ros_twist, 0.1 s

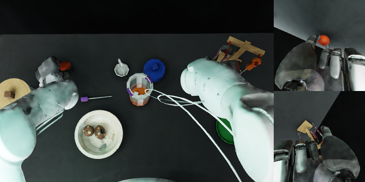R 526 -268 149, 42 2 -91, 28 95 15, 60, tips -60 -56 201, -57 -128 201, -26 -72 102, -8 -80 92, 10 -87 83. L 581 290 21, 32 -18 -93, 48 88 0, 33, tips -45 77 193, -46 122 194, -23 77 100, -6 82 91, 13 89 80. Camera 243 18 951, 24 -1 -97, -3 -100 0

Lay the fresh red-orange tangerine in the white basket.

right_twist: {linear: {x: 0.000, y: 0.000, z: 0.000}, angular: {x: 0.00, y: 0.00, z: 0.00}}
right_gripper: {position: 0.062}
right_thumb: {thumb_x: 0.000, thumb_y: 0.000, thumb_z: 0.000}
right_index: {index_x: 0.000, index_y: 0.000, index_z: 0.000}
right_middle: {middle_x: 0.000, middle_y: 0.000, middle_z: 0.000}
right_ring: {ring_x: 0.000, ring_y: 0.000, ring_z: 0.000}
right_little: {little_x: 0.000, little_y: 0.000, little_z: 0.000}
left_twist: {linear: {x: 0.000, y: -0.003, z: 0.045}, angular: {x: 0.00, y: 0.00, z: 0.00}}
left_gripper: {position: 0.000}
left_thumb: {thumb_x: 0.000, thumb_y: 0.000, thumb_z: 0.000}
left_index: {index_x: 0.000, index_y: 0.000, index_z: 0.000}
left_middle: {middle_x: 0.000, middle_y: 0.000, middle_z: 0.000}
left_ring: {ring_x: 0.000, ring_y: 0.000, ring_z: 0.000}
left_little: {little_x: 0.000, little_y: 0.000, little_z: 0.000}
